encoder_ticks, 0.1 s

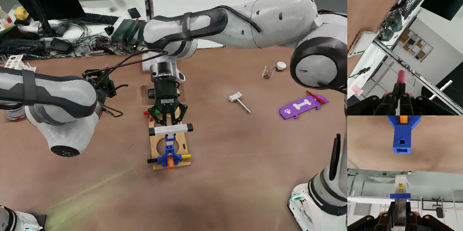R joints 39 31 9 -89 37 77 39, 207 -26 248, -85 -2 -53, 5 -100 -5, 20. L joints -38 -14 -17 -154 126 126 79, 441 183 325, 98 -18 -9, 18 61 77, 6. Camera -202 3 857, 62 -6 -79, -10 -99 0
2494,2405,2148,1037,2469,2925,2492,20,1621,1888,1859,298,3485,3478,2946,6

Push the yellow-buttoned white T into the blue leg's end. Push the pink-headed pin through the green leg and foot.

2497,2447,2139,1061,2460,2940,2504,0,1619,1886,1858,295,3482,3479,2949,0
